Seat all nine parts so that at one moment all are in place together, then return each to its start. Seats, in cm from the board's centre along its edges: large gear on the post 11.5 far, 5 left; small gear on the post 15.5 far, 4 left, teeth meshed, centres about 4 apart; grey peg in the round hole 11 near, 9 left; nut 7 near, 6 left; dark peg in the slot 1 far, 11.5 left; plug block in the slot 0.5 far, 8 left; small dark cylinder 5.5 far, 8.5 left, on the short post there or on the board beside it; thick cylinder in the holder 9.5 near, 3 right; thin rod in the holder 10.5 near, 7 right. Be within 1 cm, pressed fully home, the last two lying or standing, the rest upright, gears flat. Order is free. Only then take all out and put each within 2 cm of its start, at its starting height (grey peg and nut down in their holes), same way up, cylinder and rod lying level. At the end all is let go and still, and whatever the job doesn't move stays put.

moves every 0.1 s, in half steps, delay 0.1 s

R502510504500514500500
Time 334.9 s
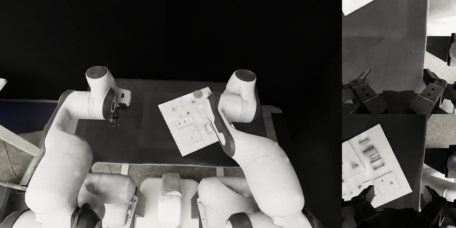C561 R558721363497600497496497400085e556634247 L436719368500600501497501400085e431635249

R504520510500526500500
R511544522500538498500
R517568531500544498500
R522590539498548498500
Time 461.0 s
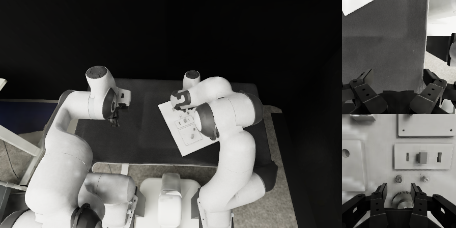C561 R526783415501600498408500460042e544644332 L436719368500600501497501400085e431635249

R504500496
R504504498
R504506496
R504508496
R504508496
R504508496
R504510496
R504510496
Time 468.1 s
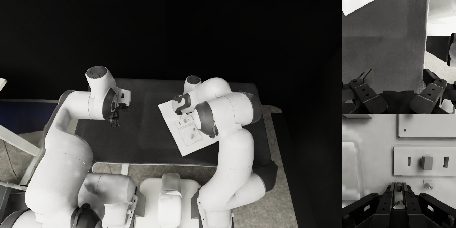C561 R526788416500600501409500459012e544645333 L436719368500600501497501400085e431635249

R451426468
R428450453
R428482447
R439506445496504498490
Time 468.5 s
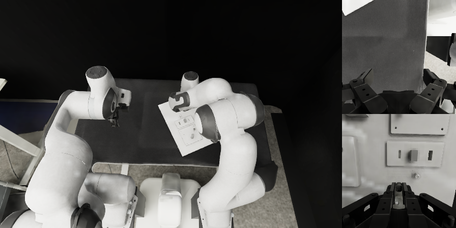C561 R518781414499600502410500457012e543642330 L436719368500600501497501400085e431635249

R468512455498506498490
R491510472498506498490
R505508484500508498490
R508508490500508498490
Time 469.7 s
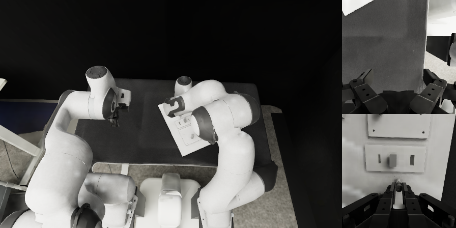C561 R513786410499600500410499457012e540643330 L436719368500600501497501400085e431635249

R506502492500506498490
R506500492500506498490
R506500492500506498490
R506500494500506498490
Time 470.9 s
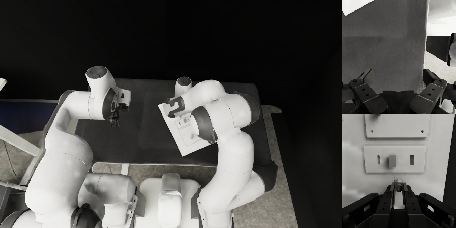C561 R514786410499600500408499460012e540643330 L436719368500600501497501400085e431635249

R504504494
R504504494
R504506494
R504506494
R504506494
R504506494
R504506494
R504506494
R504506494
R504506494
R504506494
R504506494
R504506494
R504506494
R502494496
R500480500
R502476496
R504474494
R504476492
R502480492
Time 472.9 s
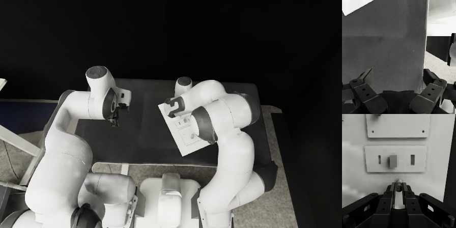C561 R514785410499600501408500460012e540643330 L436719368500600501497501400085e431635249

R500484492
R498488494
R498488496
R498490498
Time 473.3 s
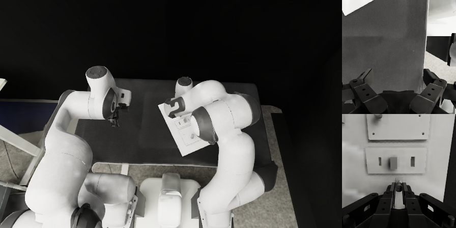C561 R515785409499600500408500460012e540643329 L436719368500600501497501400085e431635249

R498490498
R496490500
R496492500
R496492500
R496492502
R496494502
R496494502
R496494502
R496496502
R498496502
R498496502
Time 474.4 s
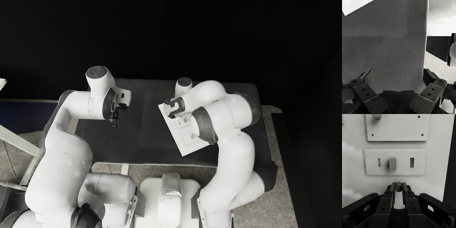C561 R514786409500600500408500460012e540643329 L436719368500600501497501400085e431635249

R500498504
R500498504
R500498504
R500498504
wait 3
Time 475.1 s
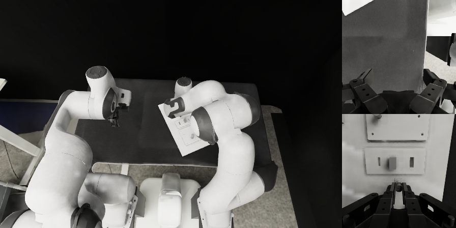C561 R514785409500600500409500459012e540643329 L436719368500600501497501400085e431635249

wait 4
R500502502
R500504502
R500504502
R500506502
R500506502
R500506502
R500508502
R500508502
R500510502
R500510502
R500510502
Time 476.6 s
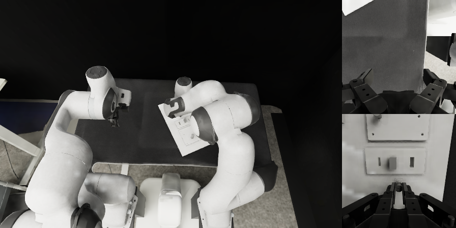C561 R514786409500600500408500460012e540643329 L436719368500600501497501400085e431635249

R500508504
R500506504
R500506504
R498506504
R498506504
R498506504
R500506504
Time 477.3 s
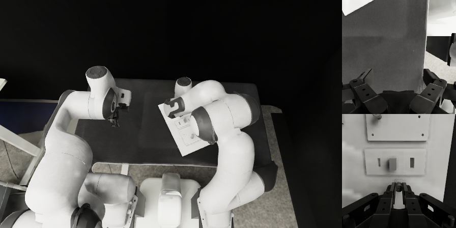C561 R514786409500600499408500460012e540643330 L436719368500600501497501400085e431635249

R500506504
hold
hold
hold
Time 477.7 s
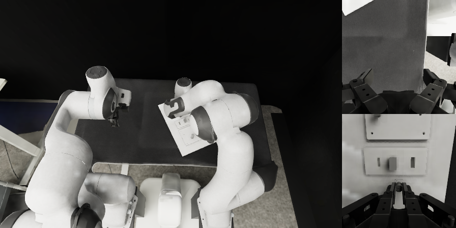C561 R514787409500600500408500460012e540644331 L436719368500600501497501400085e431635249

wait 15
R500500500
R500504502
R500506502
R500508500
R500508502
R500508500
R500508502
R500508500
R500508500
R500508500
R500508500
R500508500
R500504500
R500502500
R500502500500500500530
R500502500500500500530
R500502500500500500530
R500504494498500498519
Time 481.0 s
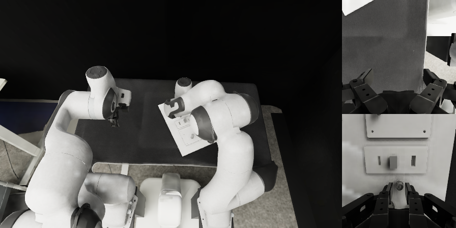C561 R514787411499600501408500460036e540644331 L436719368500600501497501400085e431635249

R499506488496498498506
R497506486
R497506486
R497506488
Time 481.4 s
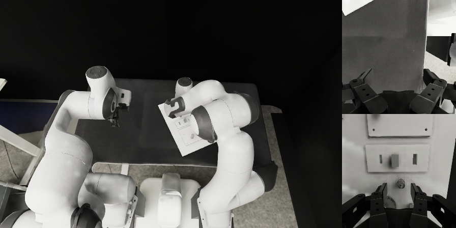C561 R515787410500600501408500460042e540644331 L436719368500600501497501400085e431635249

R498504490
R498502494
hold
hold
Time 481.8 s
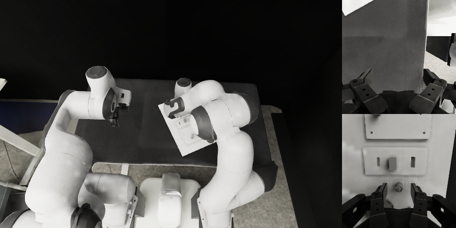C561 R514788409500600499409500459042e540644331 L436719368500600501497501400085e431635249

R502478500
R504456502
R502434504
R498412506502504500500
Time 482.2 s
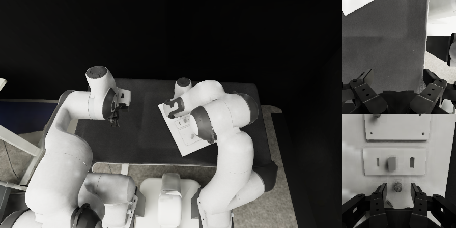C561 R514786409500600499409500459042e540643329 L436719368500600501497501400085e431635249

R485424521502506500488
R471446533502508500488
R452480552502512500489
R437512567502514500500
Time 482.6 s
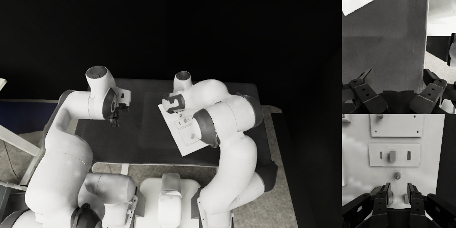C561 R511776413500600500408500460030e540641327 L436719368500600501497501400085e431635249

R443532565500514498500
R453546558500514498500
R472542541498512498500
R487530529500510498500
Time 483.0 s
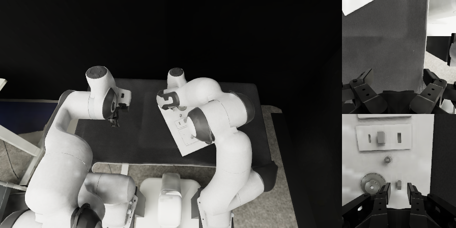C561 R503780419500600500407500464030e537645331 L436719368500600501497501400085e431635249

R497516518500508500500
R501504514500506500500
R498498510502506500500
R496498510502506500500
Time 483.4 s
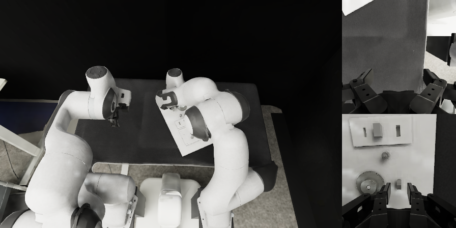C561 R503783420501600499406500465030e535648334 L436719368500600501497501400085e431635249

R496498508
R496500508
R496500508
R496502508
R498502508
R498504506
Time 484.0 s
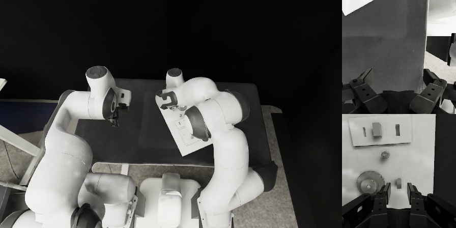C561 R503783421501600500406500466030e535648334 L436719368500600501497501400085e431635249

R498506506
R498506506
R498506506
R498506506
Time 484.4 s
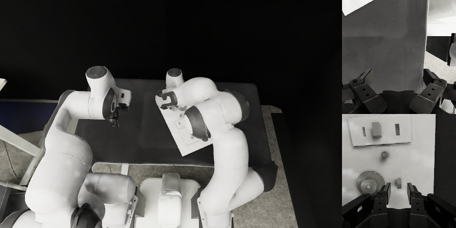C561 R503783421501600500406500466030e535649335 L436719368500600501497501400085e431635249

R498504506
R498504506
R498502504
hold
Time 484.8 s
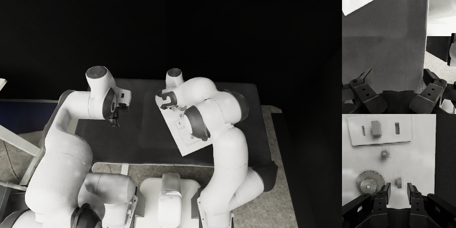C561 R503784421501600500406501467030e535649335 L436719368500600501497501400085e431635249

hold
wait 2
R500506498500498502500
R500512498
R500516498
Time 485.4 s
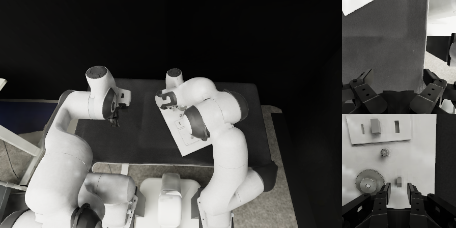C561 R503784422501600501406501467030e535649335 L436719368500600501497501400085e431635249

R500518498
R500516498
R500512498
R500510498
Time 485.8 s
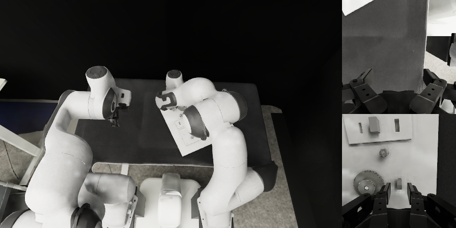C561 R503787422501600501406501467030e534650336 L436719368500600501497501400085e431635249

R500508498
R498506500
R498504500
R498504500
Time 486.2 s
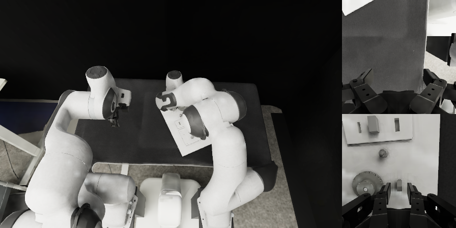C561 R503788422501600501406501467030e534651337 L436719368500600501497501400085e431635249

hold
hold
R498504500
hold
R498504500
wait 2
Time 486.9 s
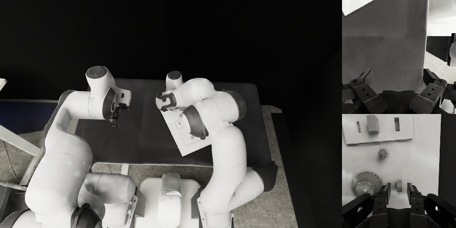C561 R503789422501600501406501467030e534651337 L436719368500600501497501400085e431635249

hold
hold
hold
R500500498498498500470
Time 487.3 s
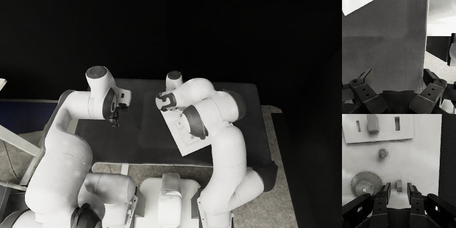C561 R503789422500600500406501466030e534652337 L436719368500600501497501400085e431635249

R500500498498498500470
R500500500498500500472
R502500500498500500487
R502500498498500500491
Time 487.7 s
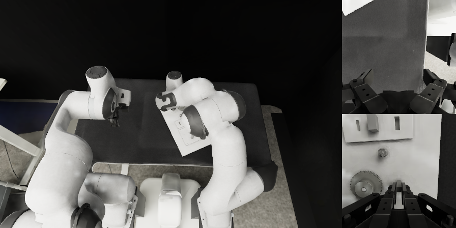C561 R503789422500600500406500466009e534652337 L436719368500600501497501400085e431635249

R502500498498500500491
R500500496498500500491
hold
hold
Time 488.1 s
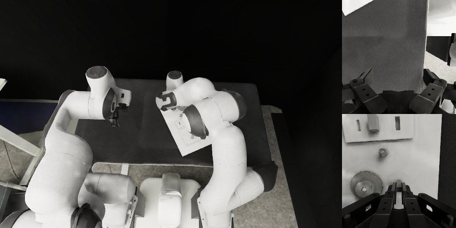C561 R503789422500600500406500466009e534652337 L436719368500600501497501400085e431635249

hold
hold
R502482500
R502462500
R506426492502498500491
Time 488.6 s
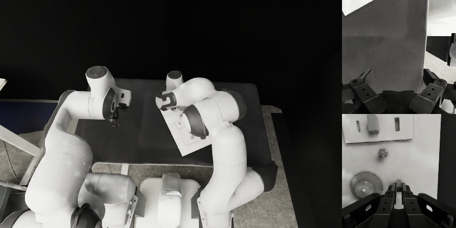C561 R503788422500600499406500466009e535650336 L436719368500600501497501400085e431635249

R509392482
R520388453502496500491
R533398422
R545442394502494498491
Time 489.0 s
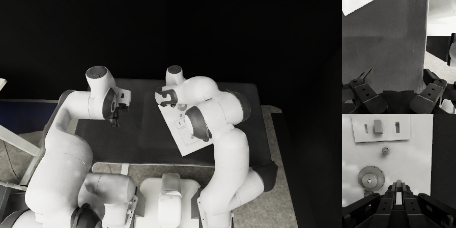C561 R503776421499600499407499464009e537646331 L436719368500600501497501400085e431635249

R552484376502494498491
R554526371502494498491
R553554378504494500491
R542556402504494500491
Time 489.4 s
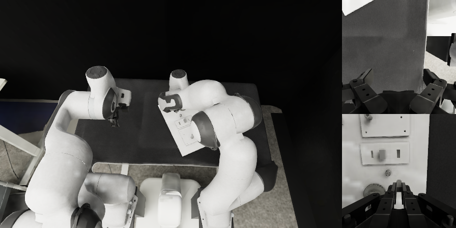C561 R509778404500600498408499462009e540639324 L436719368500600501497501400085e431635249

R533546424506494500491
R520524453506496500491
R511508475506496502491
R507502486506498502491
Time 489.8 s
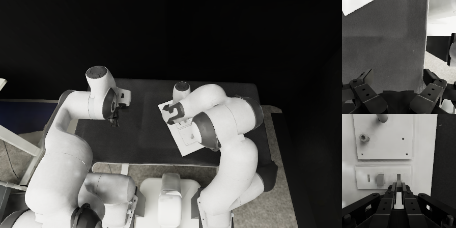C561 R512784398500600498408499460009e540639323 L436719368500600501497501400085e431635249

R506500492
R506502492
R506504490
R506506490
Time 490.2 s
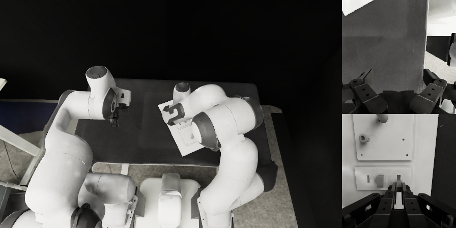C561 R512784398500600498409499460009e540639323 L436719368500600501497501400085e431635249

R506508490
R506508492
R506508492
R506506492
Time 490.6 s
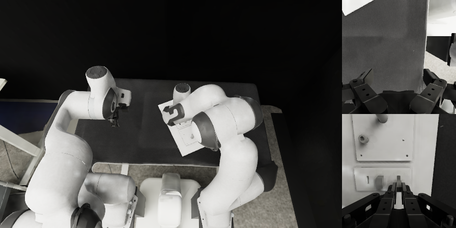C561 R512785397500600499409499460009e540639324 L436719368500600501497501400085e431635249

R506506492
R506506492
R506504494
R506504494
R506504494
R504504494
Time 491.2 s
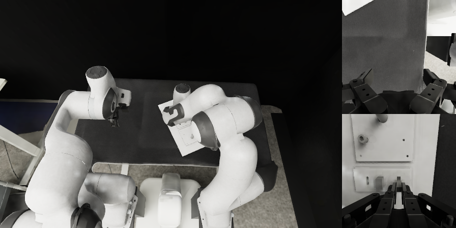C561 R512786398500600499409499460009e540639324 L436719368500600501497501400085e431635249

R504504492
R504504492
R502502494
hold
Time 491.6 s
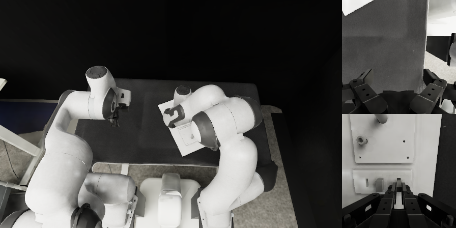C561 R513787396499600500409500460009e540639324 L436719368500600501497501400085e431635249

hold
hold
R500498502
hold
hold
hold
R500500502
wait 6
R500504502
R500506502
R500508502
R500510500
R500512500
R500516500
R500518500
R500520500
R500520500
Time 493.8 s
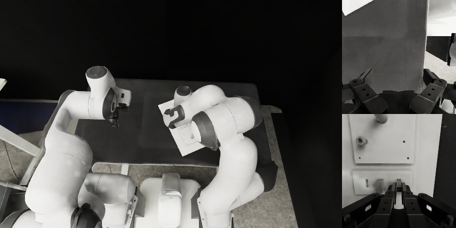C561 R513787397499600501409500460009e540639324 L436719368500600501497501400085e431635249

R500518500
R500516500
R500514500
R500512502
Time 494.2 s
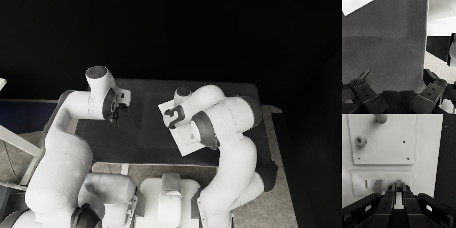C561 R513788396499600501409500460009e540640325 L436719368500600501497501400085e431635249

R500510502
R500506502
R500506502
R500506502
R500506502
R500504502
R500502500
R500502500500500498514
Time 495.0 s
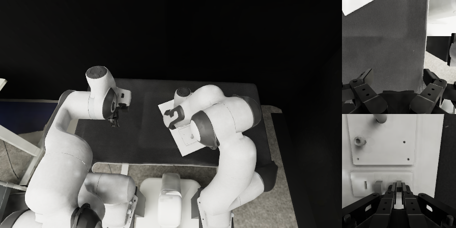C561 R513789396499600501409500460009e539640325 L436719368500600501497501400085e431635249

R500502500500500498513
R500502500500500498513
hold
R498494502
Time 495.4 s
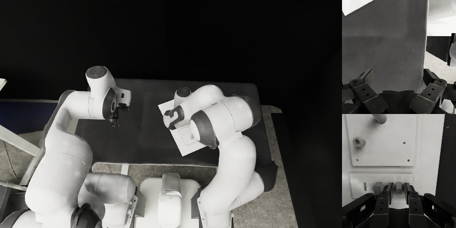C561 R513790396500600500409500460022e539641326 L436719368500600501497501400085e431635249

R498490504
R498490504
R498490504
R498490504
R498490504
R498490504
R498470504
R498450504
R502424502498500498500
R510400496494500496500
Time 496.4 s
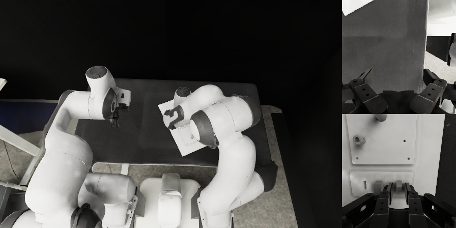C561 R512788397499600501409500460022e540640324 L436719368500600501497501400085e431635249

R543408486488500493507
R575428481484500491507
R621454473480500491496
R653474469477500489490
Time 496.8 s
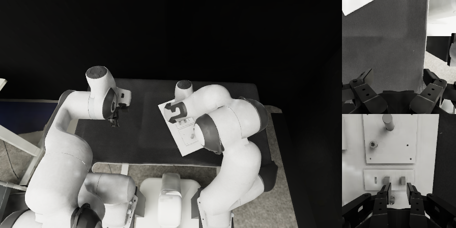C561 R519778397502600494408500460028e543636320 L436719368500600501497501400085e431635249

R671484466477500489490
R674484462477500489500
R670482460478498491500
R664480459480498491500
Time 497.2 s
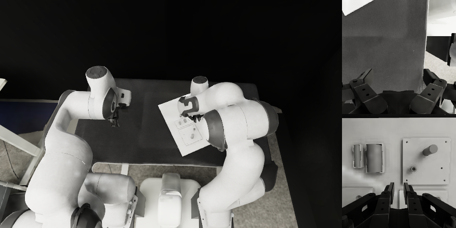C561 R545779394508598483408500460018e549636320 L436719368500600501497501400085e431635249

R642478462480498491500
R621476467478498491500
R577478475482498493500
R541482486484498495500
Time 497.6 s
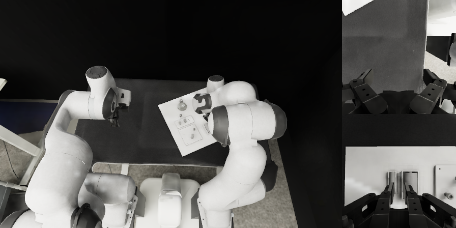C561 R567778389512595473408500460018e553636321 L436719368500600501497501400085e431635249

R516506493490498496500
R504530494492498496500
R502540494494498496500
R502544496
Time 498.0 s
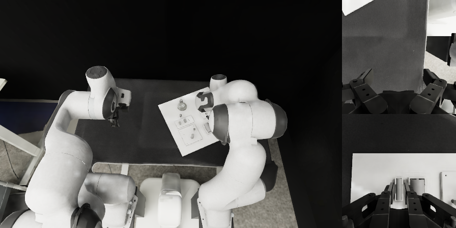C561 R568780388513594470408500460018e554637323 L436719368500600501497501400085e431635249

R500530500
R498516502
R498502504
R496496504
